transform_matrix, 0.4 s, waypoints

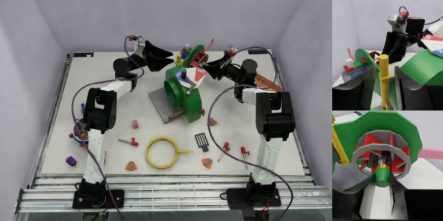R 538 -155 171, 62 79 2, 79 -62 0, 22. L 508 15 265, 9 -94 33, -99 -10 -1, 31. Camera -165 18 971, 51 2 -86, -1 -100 -2
right matrix: -0.010 0.786 0.618 0.538 -0.019 -0.618 0.786 -0.155 1.000 -0.004 0.021 0.171; gripper: 0.022
left matrix: -0.039 -0.995 0.094 0.508 0.331 -0.102 -0.938 0.015 0.943 -0.006 0.333 0.265; gripper: 0.031

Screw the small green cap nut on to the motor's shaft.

right matrix: 0.008 0.781 0.625 0.543 -0.019 -0.625 0.780 -0.147 1.000 -0.018 0.010 0.169; gripper: 0.000
left matrix: -0.039 -0.995 0.094 0.508 0.331 -0.102 -0.938 0.015 0.943 -0.005 0.333 0.264; gripper: 0.032
